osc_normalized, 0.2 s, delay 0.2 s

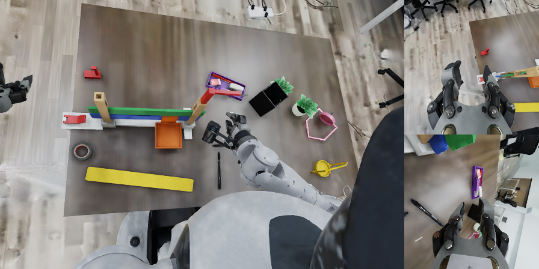R 390 -110 132, 78 4 -62, 62 -18 77, 30. L 434 490 270, 82 -16 -56, -19 -98 0, 47. Camera 141 208 875, 24 -26 -94, -6 -96 26

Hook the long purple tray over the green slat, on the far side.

[0.147, -0.036, -0.049, 0.076, 0.208, -0.011, 0.48, 0.000, 0.000, 0.000, 0.000, 0.000, 0.000, 0.22]
